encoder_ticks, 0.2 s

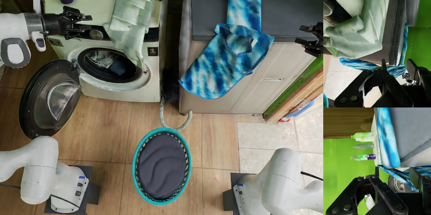R joints 68 -87 -56 -131 -17 134 -133, 483 -491 990, 51 83 -21, -13 -17 -98, 57. L joints -86 -72 58 -132 28 146 118, 524 299 970, 43 -83 -34, 16 -30 94, 42. Camera -146 -19 1693, 41 2 -91, 5 -100 0
2824,1061,1408,554,1857,3568,531,57,1064,1231,2710,548,2361,3705,3386,42

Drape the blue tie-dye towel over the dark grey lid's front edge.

2804,1068,1412,557,1862,3540,529,56,1064,1231,2710,548,2361,3705,3386,42
